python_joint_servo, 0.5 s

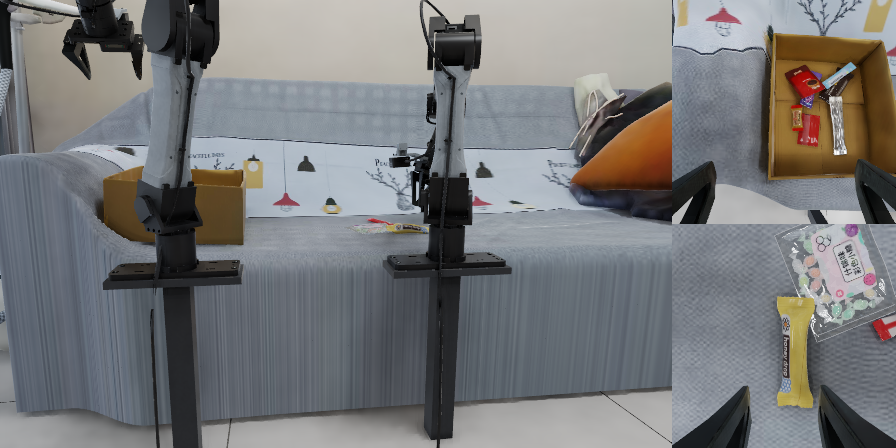R joints -19 101 72 -71 -19 -111, 276 -270 79, -4 36 -93, 100 1 -4, 46. L joints 49 77 105 -88 28 38, 231 373 348, 64 2 -77, 5 -100 2, 90. Camera -790 80 226, 97 -14 -18, -14 -99 0
right.servo_j([-0.338, 1.760, 1.251, -1.231, -0.332, -1.939])
right.gripper.move(0.046)
left.servo_j([0.849, 1.338, 1.825, -1.536, 0.490, 0.665])
left.gripper.move(0.090)

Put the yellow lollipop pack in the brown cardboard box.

right.servo_j([-0.309, 1.781, 1.102, -0.999, -0.335, -1.876])
right.gripper.move(0.043)
